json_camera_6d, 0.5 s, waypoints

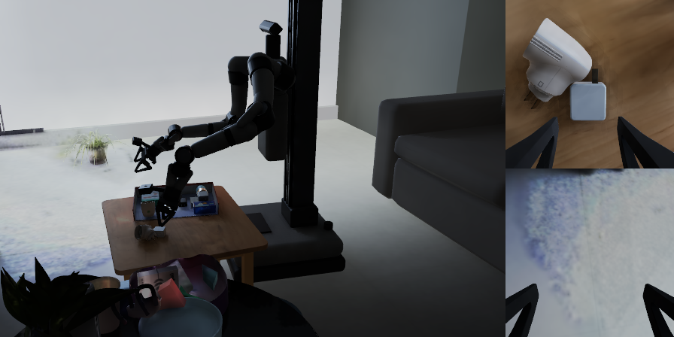R -538 -15 2324, -77 61 19, -22 -53 82, 89. L -309 179 1731, -34 88 34, 6 -34 94, 50. Base. Camera 820, 0 -94 -34
{"right": {"position": [-0.538, -0.015, 2.324], "rotation": [-0.599, -0.588, -0.543, -0.222, -0.530, 0.819], "gripper": 0.089}, "left": {"position": [-0.309, 0.179, 1.731], "rotation": [-0.938, -0.340, -0.062, 0.061, -0.339, 0.939], "gripper": 0.050}, "base": [0.000, 0.000, 0.000]}

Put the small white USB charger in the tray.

{"right": {"position": [-0.538, -0.015, 2.324], "rotation": [-0.599, -0.588, -0.543, -0.222, -0.529, 0.819], "gripper": 0.089}, "left": {"position": [-0.314, 0.188, 1.731], "rotation": [-0.937, -0.345, -0.061, 0.061, -0.334, 0.941], "gripper": 0.049}, "base": [0.000, 0.000, -0.001]}
